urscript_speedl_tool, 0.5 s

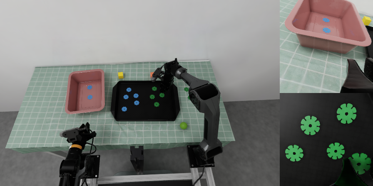R 150 870 529, -2 100 4, 55 -2 83, 32. L -289 799 260, -2 43 90, 96 -26 14, 18. Camera 932, -1 87 49, 100 1 0

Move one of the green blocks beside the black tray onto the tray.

speedl(in_tool([0.062, -0.236, 0.047, 0.06, -0.09, -0.15]), a=5) # right
rq_move(191) # right
speedl(in_tool([0.000, 0.000, 0.000, 0.00, 0.00, 0.00]), a=5) # left
rq_move(213) # left
